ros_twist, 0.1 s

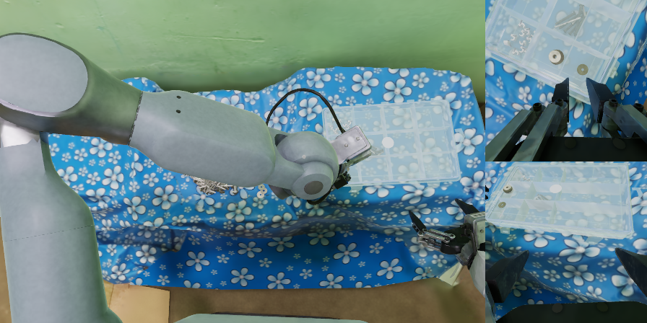R 294 -329 105, 78 22 -59, 26 -97 -3, 101. L 379 -141 111, 27 -33 -90, -87 -48 -9, 21. Camera 140 2 873, 31 9 -95, 2 -100 -9

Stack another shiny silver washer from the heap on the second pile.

right_twist: {linear: {x: 0.000, y: 0.000, z: 0.000}, angular: {x: 0.00, y: 0.00, z: 0.00}}
right_gripper: {position: 0.101}
left_twist: {linear: {x: 0.001, y: 0.155, z: -0.001}, angular: {x: 0.04, y: 0.02, z: -0.06}}
left_gripper: {position: 0.020}
